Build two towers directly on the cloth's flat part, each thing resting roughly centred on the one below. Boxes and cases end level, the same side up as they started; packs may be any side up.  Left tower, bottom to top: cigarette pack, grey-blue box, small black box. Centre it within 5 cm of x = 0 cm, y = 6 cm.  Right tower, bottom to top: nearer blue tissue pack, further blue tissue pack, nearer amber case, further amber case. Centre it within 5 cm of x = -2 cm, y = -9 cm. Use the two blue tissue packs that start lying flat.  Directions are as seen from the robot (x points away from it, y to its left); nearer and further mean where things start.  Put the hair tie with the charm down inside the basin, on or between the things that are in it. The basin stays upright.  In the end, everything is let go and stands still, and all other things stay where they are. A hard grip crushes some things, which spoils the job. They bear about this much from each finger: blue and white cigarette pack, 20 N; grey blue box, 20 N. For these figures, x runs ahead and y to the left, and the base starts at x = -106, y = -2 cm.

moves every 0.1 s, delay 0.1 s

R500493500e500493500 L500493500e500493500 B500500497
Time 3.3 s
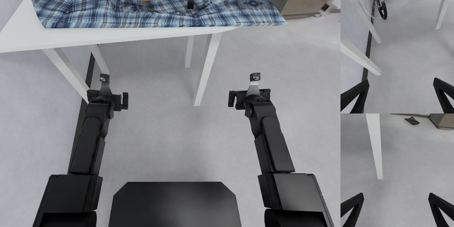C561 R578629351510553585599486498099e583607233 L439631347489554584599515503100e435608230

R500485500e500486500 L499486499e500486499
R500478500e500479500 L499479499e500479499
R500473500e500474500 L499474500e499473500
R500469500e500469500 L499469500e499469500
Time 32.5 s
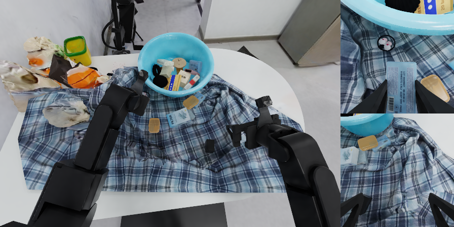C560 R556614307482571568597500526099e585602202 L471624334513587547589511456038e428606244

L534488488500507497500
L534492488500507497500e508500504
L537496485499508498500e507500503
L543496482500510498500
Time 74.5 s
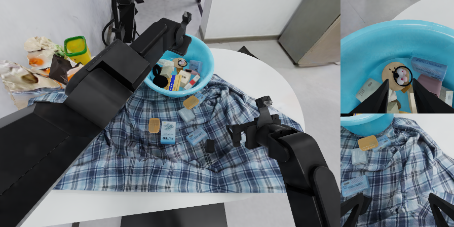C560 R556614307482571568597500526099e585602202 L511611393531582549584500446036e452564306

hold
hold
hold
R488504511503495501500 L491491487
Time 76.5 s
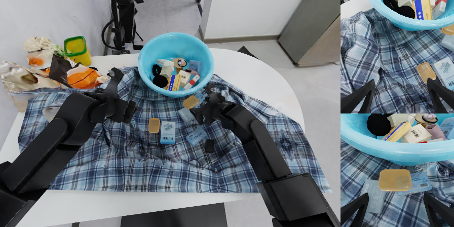C560 R525630337451558565579499561084e582606235 L459610322527577559591501458082e393588238

L461512447501495500510
L467511455501496500512
L473509464501497499508
L484504481501498500505
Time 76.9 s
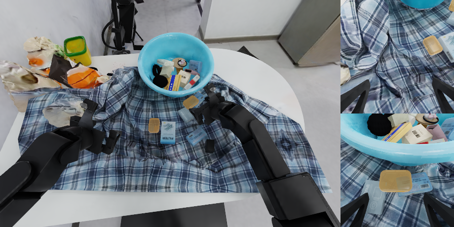C560 R525630337451558565579499561084e582606235 L445616303525575562593500463097e383578216

L493499494
L500494503
L500494504
L500494504
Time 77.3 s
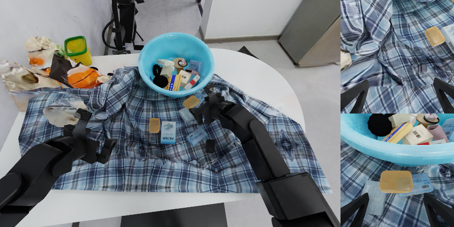C560 R525630337451558565579499561084e582606235 L442618299524576561593499464100e381574211

L499494504
L500494503
L500496502
L500498501
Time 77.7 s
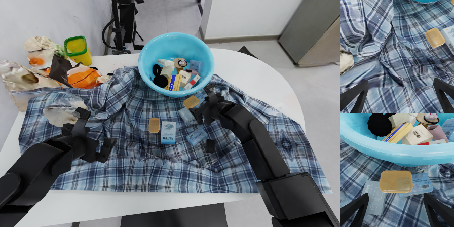C560 R525630337451558565579499561084e582606235 L442617299524575562593500464100e380574211

hold
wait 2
R494503507501499499500
R488506515501499498500
R486509516
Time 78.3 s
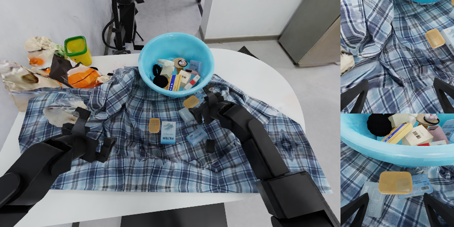C560 R524631338451558565579497562084e581606237 L442617300524575562593501464100e380574211

R488510514
R494513507
R497512505
R498508503
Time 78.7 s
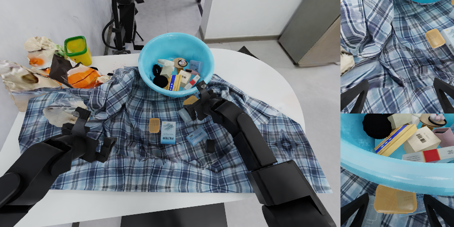C560 R520634343451558565579497562084e578606242 L442617300524575562593501464100e380574211

R499505502
R499502501500500499495
R499501500500500499495
R499499500500500500495
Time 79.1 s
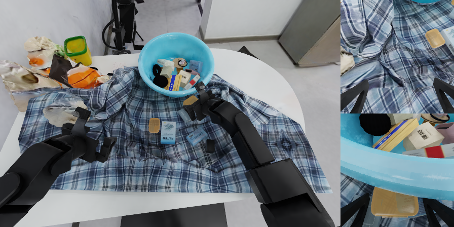C560 R520636344452558565579496562080e577606243 L442617300524575562593501464100e380574211

R500499500500500501495
R500499500500500500495
R501500500500500500495
R500499500500500500495
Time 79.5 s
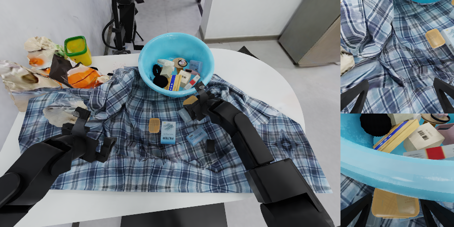C560 R519636344451558565579496562073e577606243 L442617300524575562593501464100e380574211

R501500500500500500495
R500499500500500500495
R501500500500500500495
R500499500500500500495
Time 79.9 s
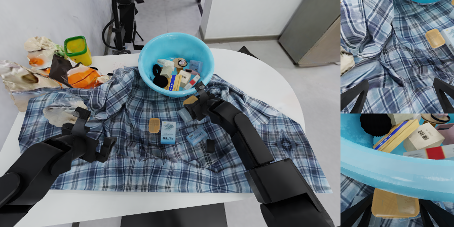C560 R519636344451558565579496562065e577606243 L442617300524575562593501464100e380574211

R501500500500500500495
R500499500500500500495
R501500500500500500495
R502492497500500500508
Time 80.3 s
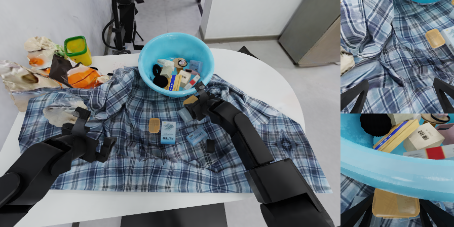C560 R519636344451558565579496562063e577606243 L442617300524575562593501464100e380574211

R505486494
R508477488
R510470485
R515475483
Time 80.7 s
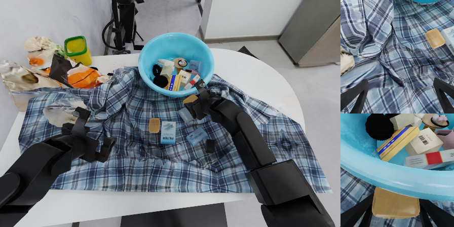C560 R519631342451559564578497562063e578606242 L442617300524575562593501464100e380574211

R513478485
R508484491
R505490496
R504495498
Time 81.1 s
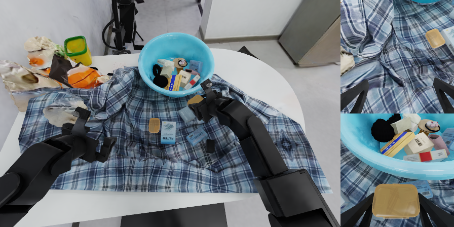C560 R522626338451558565578497562063e580606237 L442617300524575562593501464100e380574211

R504496498
R504496498
R504496498
R503497498
R501498498
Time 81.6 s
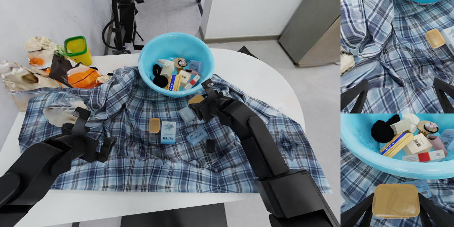C560 R523625338451558565578496562063e581606237 L442617300524575562593501464100e380574211

hold
hold
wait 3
R496498487500502501500
R492496473500503501500
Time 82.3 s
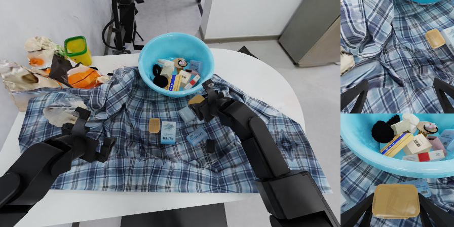C560 R523625337451558566579496561063e581606235 L442617300524574562593501464100e381574211

R486498462500503501500
R481497462500503502500
R479496465500503502500
R479498465501502502500
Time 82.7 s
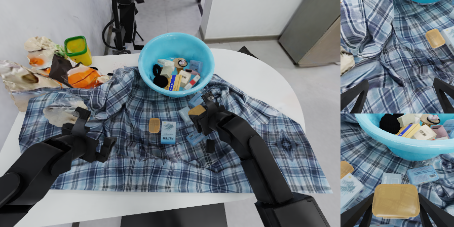C560 R522626324456558568583497556063e578607222 L442617300524574562593501464100e381574211

R479501463500501502500
R480503462500502502500
R480502464500502502500
R478504463499502502500
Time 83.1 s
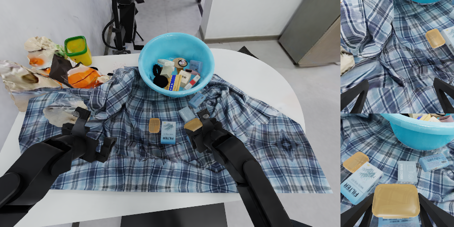C560 R517628310459558570585497553063e574607208 L442617300524574562593501464100e381574211

R479504465500502502500
R479507464500502503500
R481510467499502502500
R483510471498502502500
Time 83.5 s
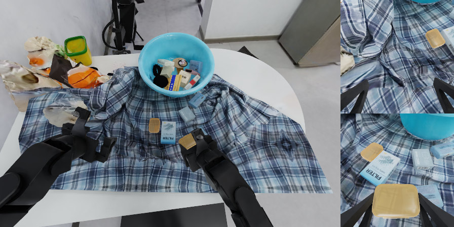C560 R512631297461557572587498549063e569604195 L442617300524574562593501464100e381574211

R485507479
R488510486
R491513491499500500500
R492516493
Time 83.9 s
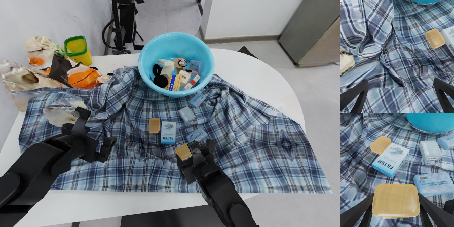C560 R510633290462556573588499547063e567602188 L442617300524574562593501464100e381574211

R490517491498500500500
R491515492
R491513492
R492513495
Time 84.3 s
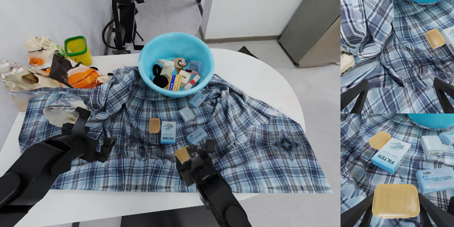C560 R509637289463556574589498546063e566602187 L442617300524574562593501464100e381574211

R492513496
R492513496
R493510497e501501505
R492507498e501501505
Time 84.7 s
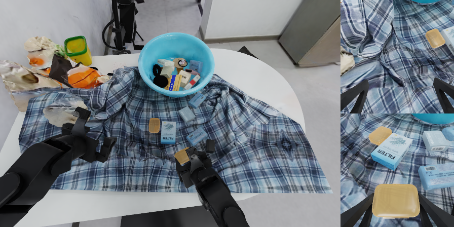C560 R509640288463557574589499546063e566602186 L442617300524574562593501464100e381574211

R492505498
R495505498
R495504499
R495504499
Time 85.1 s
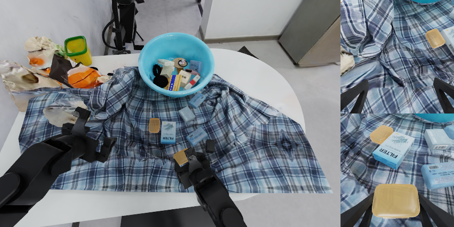C560 R508640288463557573589499546063e566602187 L442617300524574562593501464100e381574211

R496503500
R498502500
R499502499
R499502499
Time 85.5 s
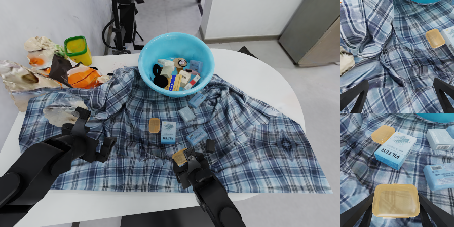C560 R507640288462557573589499546063e566602187 L442617300524574562593501464100e381574211

R499502499
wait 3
R500500499
R500499499
R500499499499500500523
R500499499499500500523
R500495501501501501515
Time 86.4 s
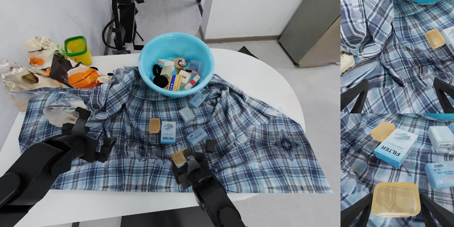C560 R507642287462558572589499546077e566602187 L442617300524574562593501464100e381574211

R500494501
R500494501
R500494502
R500494502
R507480499501499501500
R513466495
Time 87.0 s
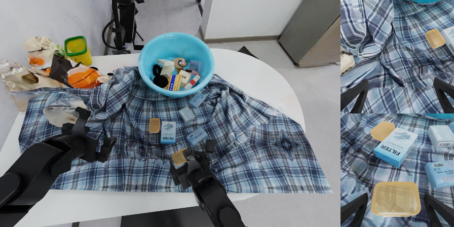C560 R507641287462558572588500547085e567602188 L442617300524574562593501464100e381574211

R526467520504496500500
R533480544505492500500
R544489568507492496500
R545494570506492495500
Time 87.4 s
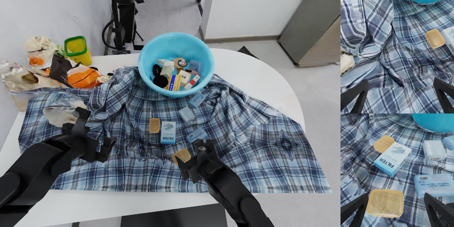C560 R513632295453556568583502555085e576602195 L442617300524574562593501464100e381574211

R540501561503492496505
R541505560501492496505
R543503563502492496500
R544502564502493496500
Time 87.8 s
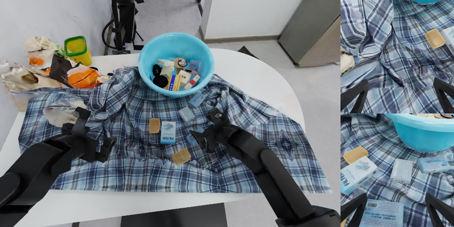C560 R526630318444553563574498568089e590602220 L442617300524574562593501464100e381574211

R534509559501495497500
R522514555500496497500
R505520538
R492522523
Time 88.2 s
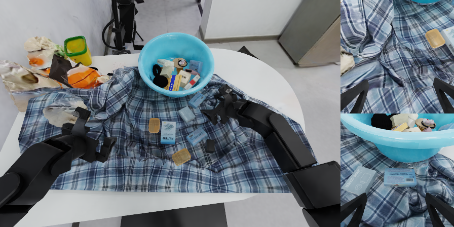C560 R536631340440553560567493574089e597598241 L442617300524574562593501464100e381574211

R489516508
R491510500
R500503500
R501501501
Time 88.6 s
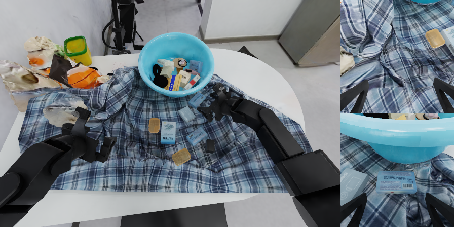C560 R533635343440554559567494574089e594598246 L442617300524574562593501464100e381574211

R502501501
R502501501
R502501501
hold
hold
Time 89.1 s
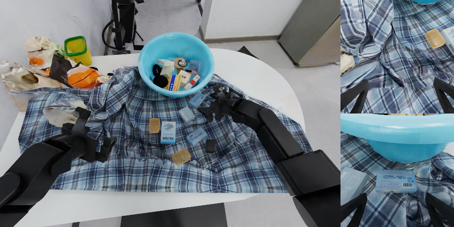C560 R534636343440555559567494574089e594598247 L442617300524574562593501464100e381574211

hold
R493501507500501501500
R486503513500502501500
R482506514
R480509510
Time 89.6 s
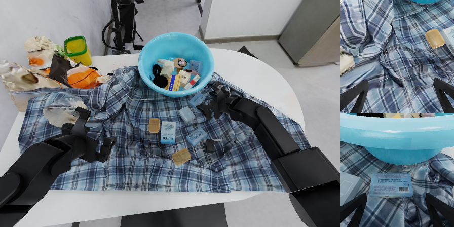C560 R532636347442554561569493572089e592598249 L442617300524574562593501464100e381574211

R487511506
R491509506
R493506503
R493504502
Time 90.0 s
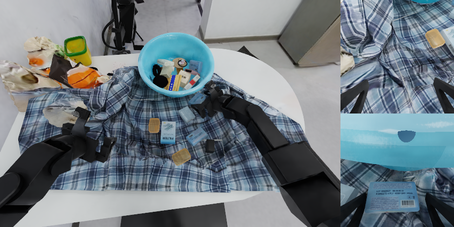C560 R528640350441554560569494572089e589599253 L442617300524574562593501464100e381574211

R495502500500500501495
R495501500500500501495
R496500499500499500495
R496500499500499500495
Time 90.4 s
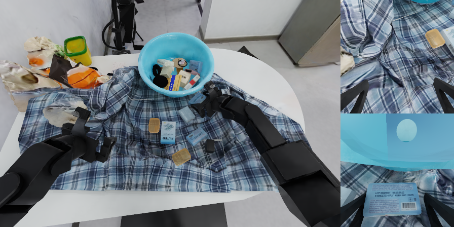C560 R528641351441554560569494572085e588599253 L442617300524574562593501464100e381574211

R496499499500500500495
R496499500500500500495
R496498499500499501495
R497499499500499500495
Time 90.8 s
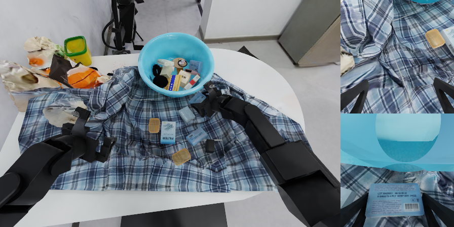C560 R527641351441554560569494572077e588599254 L442617300524574562593501464100e381574211

R499499500500500500495
R499498500500500500495
R499499500500500500495
R499498500500500501495
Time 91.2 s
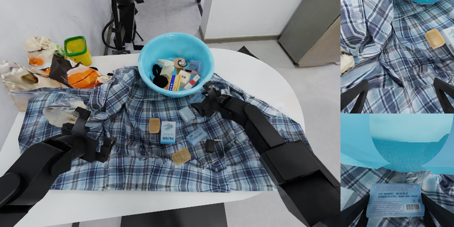C560 R527641350441554560569494572070e588599254 L442617300524574562593501464100e381574211

R499498500500500500495
R500499500500500500495
R500498500500500500495
R500499500500500500508
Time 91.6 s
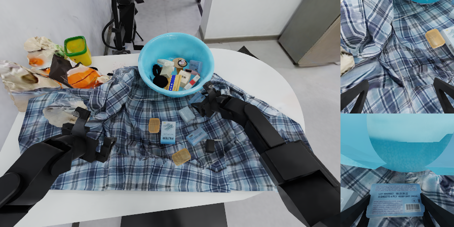C560 R527641350441554560569494572068e588599254 L442617300524574562593501464100e381574211

R504488496
R508478492
R514469488
R523470484
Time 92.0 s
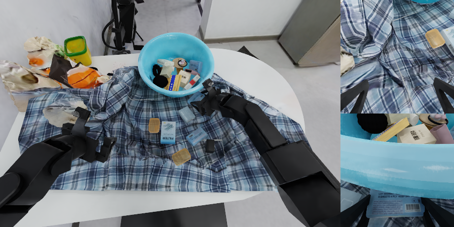C560 R526636349440554559568496573068e588599253 L442617300524574562593501464100e381574211

R519483488
R509491495
R504496499
R504497499
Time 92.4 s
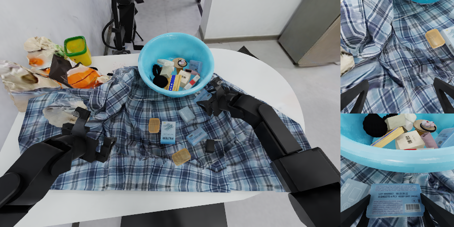C560 R531631346441554560568495573068e593599248 L442617300524574562593501464100e381574211

R504497499
R502498498
R502500498
hold
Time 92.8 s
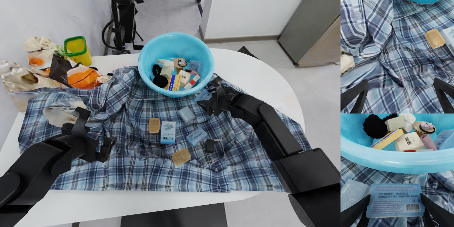C560 R531630346441554560569494573068e593599247 L442617300524574562593501464100e381574211

hold
hold
R498499487500502501500
R495499475499504501500
R490500462499504501500
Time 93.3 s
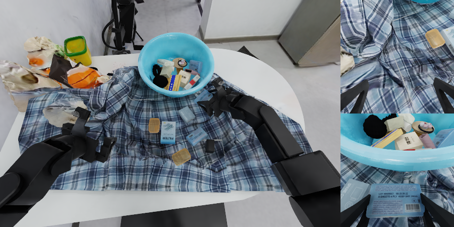C560 R532630343442554561570495571068e592600244 L442617300524574562593501464100e381574211

R488498462500504501500
R487493467501504502500
R487493467500504502500
R489494466500504501500
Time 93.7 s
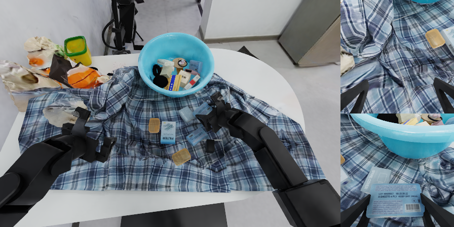C560 R529631329446555564575497566068e591603229 L442617300524574562593501464100e381574211

R488495467500504502500
R488496468500504502500
R490495472501504502500
R491496475500503502500
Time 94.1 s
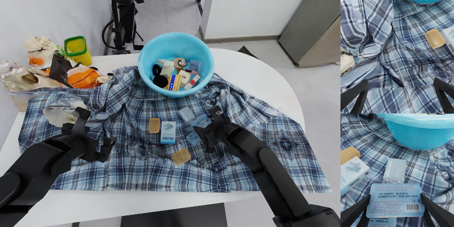C560 R526631316449555567579499561068e588604216 L442617300524574562593501464100e381574211

R493497480500503501500
R495496490
R495502494
R496506497
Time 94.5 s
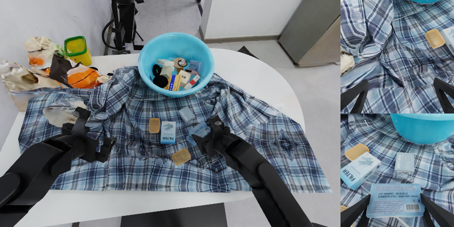C560 R524631309451554568581499559068e585603208 L442617300524574562593501464100e381574211

R497511495
R496512494
R497515494
R497512496
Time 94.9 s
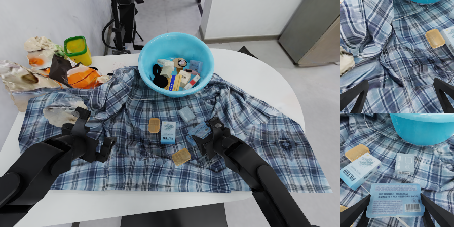C560 R524631308451552570581498559068e585603207 L442617300524574562593501464100e381574211

R497513496
R496513497
R496515497
R496512497
